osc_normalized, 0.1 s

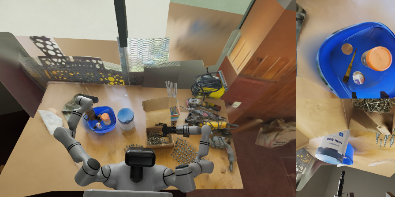R 318 -111 273, 9 94 -33, -96 0 -26, 63. L 408 357 187, 8 2 -100, -14 -99 -4, 49. Camera -140 -41 1419, 53 0 -85, 5 -100 2

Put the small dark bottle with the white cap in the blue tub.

[0.000, 0.000, 0.000, 0.000, 0.000, 0.000, -0.99, 0.000, 0.000, 0.000, 0.000, 0.000, 0.000, -0.56]
